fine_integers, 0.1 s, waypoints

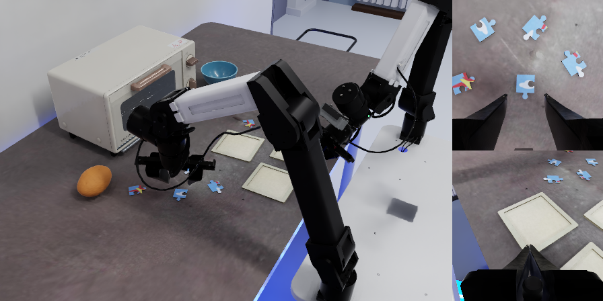R 189 10 45, 43 69 -58, 85 -53 0, 0. L 406 237 58, 16 -30 -94, -91 -42 -2, 46. Camera -95 876 758, 40 -69 -61, -86 -51 0
18885,998,4500,-21423,-11901,-11106,0,40623,23718,5798,24756,-15807,4469,4640

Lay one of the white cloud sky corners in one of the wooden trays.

18885,998,4500,-21386,-11859,-11118,0,40403,23620,5389,24579,-15760,4233,4628
